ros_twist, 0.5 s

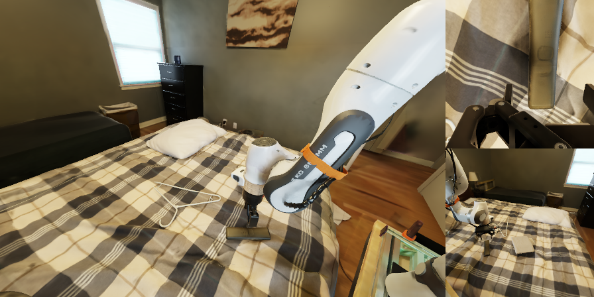R 453 161 109, -3 0 -100, -78 63 3, 80. Camera 262 488 641, 65 -56 -52, -63 -77 6

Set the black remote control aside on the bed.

twist: {linear: {x: -0.005, y: 0.000, z: 0.001}, angular: {x: 0.00, y: 0.01, z: 0.01}}
gripper: {position: 0.080}
